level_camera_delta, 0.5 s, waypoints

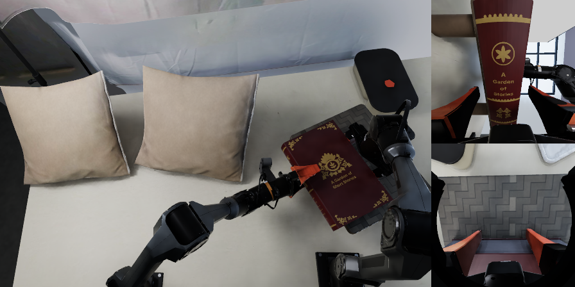R 381 828 330, 14 99 9, 43 2 -90, 100. L 217 833 275, 93 3 37, 3 -100 1, 100. Camera 965, -6 91 42, 100 7 0

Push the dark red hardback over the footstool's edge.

R502502493492501506501 L500499501500500500500
